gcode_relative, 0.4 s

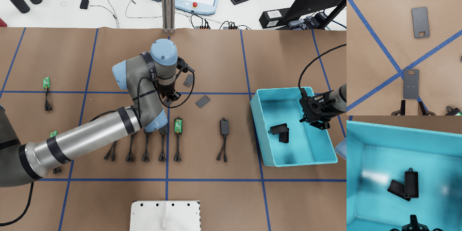R 422 -549 111, -3 -2 -100, 98 20 -4, 1. L 547 -1 61, 0 0 -100, -59 -81 0, 26. Camera 193 -21 796, 34 -1 -94, -1 -100 1

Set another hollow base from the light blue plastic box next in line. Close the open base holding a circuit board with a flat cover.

T1 G91 G1 X-5.1 Y33.9 Z-38.2 A-11.5 B1.1 C-0.7 S48.9
T2 G91 G1 X13.2 Y-11.8 Z-30.3 A0.1 B0.0 C-0.3 S43.9
